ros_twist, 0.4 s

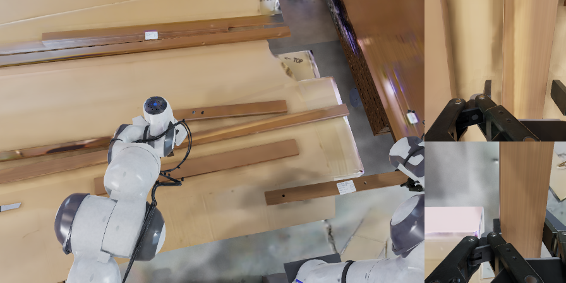R 279 -685 114, 0 0 -100, -100 2 0, 49. L 582 104 21, 0 0 -100, 100 4 0, 70. Camera 97 19 1260, 35 -6 -93, -18 -98 0

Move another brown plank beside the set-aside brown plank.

right_twist: {linear: {x: 0.000, y: 0.000, z: 0.000}, angular: {x: 0.00, y: 0.00, z: 0.00}}
right_gripper: {position: 0.009}
left_twist: {linear: {x: 0.001, y: 0.001, z: 0.000}, angular: {x: 0.00, y: 0.00, z: -0.01}}
left_gripper: {position: 0.030}
